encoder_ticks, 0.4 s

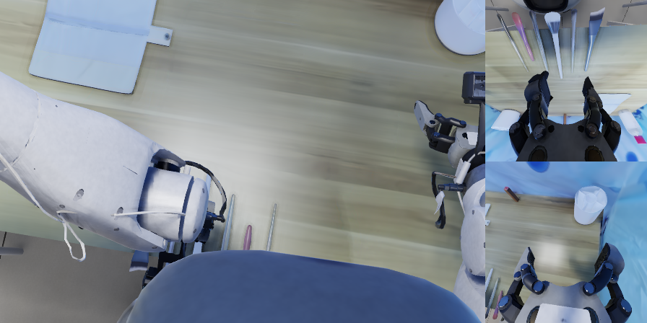R joints -89 -80 93 -126 -76 -4 63, 455 -239 205, 80 14 -58, 16 -99 -2, 121. L joints -32 -72 55 -127 85 -37 -10, 233 129 120, 0 -1 -100, 0 100 -1, 60. Camera 188 26 1030, 16 3 -99, 18 -98 0
1032,1141,3107,609,1188,2005,2770,121,1682,1226,2670,600,3019,1631,1930,60

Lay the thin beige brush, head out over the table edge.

1032,1141,3107,609,1188,2005,2770,121,1565,1366,2895,606,3275,1740,2101,60
